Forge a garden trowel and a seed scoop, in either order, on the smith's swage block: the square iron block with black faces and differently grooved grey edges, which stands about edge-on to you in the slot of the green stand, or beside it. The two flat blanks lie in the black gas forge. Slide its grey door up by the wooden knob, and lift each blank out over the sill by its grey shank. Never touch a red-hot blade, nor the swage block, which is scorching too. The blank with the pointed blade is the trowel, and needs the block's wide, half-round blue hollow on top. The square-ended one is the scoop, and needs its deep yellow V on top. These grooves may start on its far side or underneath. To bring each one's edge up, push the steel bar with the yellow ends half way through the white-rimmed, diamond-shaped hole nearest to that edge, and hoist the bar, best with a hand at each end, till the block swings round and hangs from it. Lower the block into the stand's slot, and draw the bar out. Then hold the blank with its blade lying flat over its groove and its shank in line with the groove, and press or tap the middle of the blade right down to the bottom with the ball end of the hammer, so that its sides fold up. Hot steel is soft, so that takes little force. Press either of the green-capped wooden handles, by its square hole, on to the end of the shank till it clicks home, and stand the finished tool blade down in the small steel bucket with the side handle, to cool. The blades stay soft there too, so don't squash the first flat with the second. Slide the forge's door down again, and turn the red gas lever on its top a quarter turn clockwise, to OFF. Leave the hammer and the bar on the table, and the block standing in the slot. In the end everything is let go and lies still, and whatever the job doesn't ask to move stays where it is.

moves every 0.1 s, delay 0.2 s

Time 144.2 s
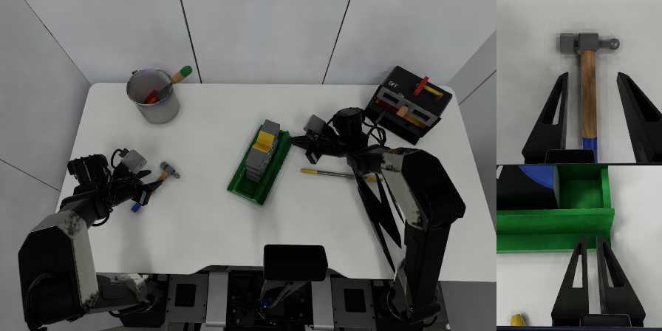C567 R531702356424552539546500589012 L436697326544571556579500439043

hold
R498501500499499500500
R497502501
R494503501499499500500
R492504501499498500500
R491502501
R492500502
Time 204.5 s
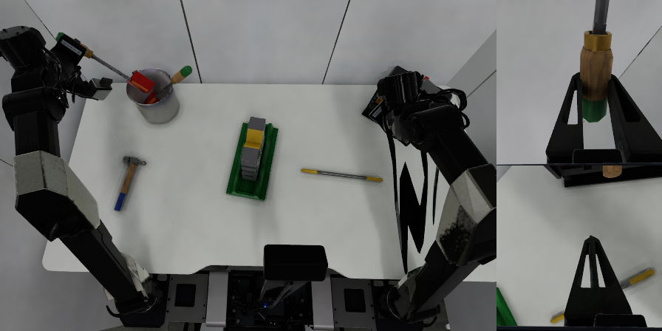C567 R588668351526579556575521437000 L402634383490538592428561467022

R517507513501501490500
R515506511501500492500
R515505510501501493500
R513504508501501494500
R509504507500501495500
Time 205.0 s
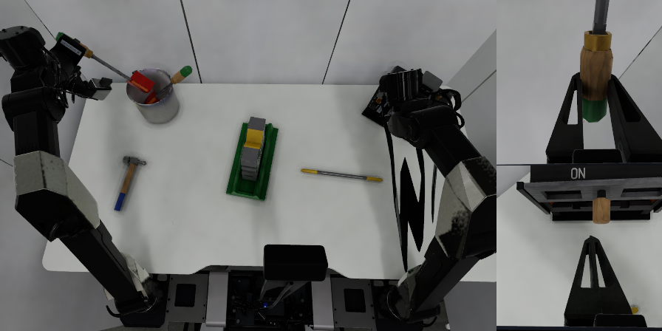C567 R596669358538570560578510439000 L402634383490537592428561468022

R508504505500501496500
R507504505500501496500
R508503505500501496500
R509504506500501496500
R509505505500501496500
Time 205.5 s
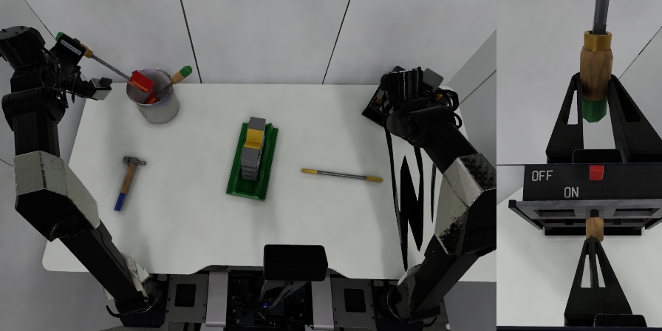C567 R599669361544566561579505438000 L402634383490537592428561468022

R506505503
R503504501
R502503501
R503502501
R502502501
